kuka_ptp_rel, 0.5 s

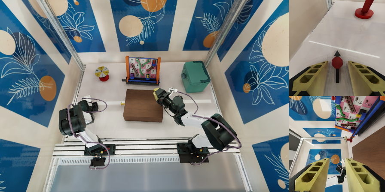R joints 33 80 23 56 -9 90, 321 -65 211, 74 67 -2, -1 -1 -100, 34. L joints 22 97 20 41 5 4, 336 418 19, 77 21 -60, 26 -96 0, 45. Camera -146 7 973, 50 0 -87, -2 -100 -1

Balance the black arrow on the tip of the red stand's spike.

R: GRIP(34.5)
L: PTP_REL {A1 0.02, A2 1.24, A3 -0.02, A4 0.35, A5 -0.03, A6 -0.60}
L: GRIP(46.0)
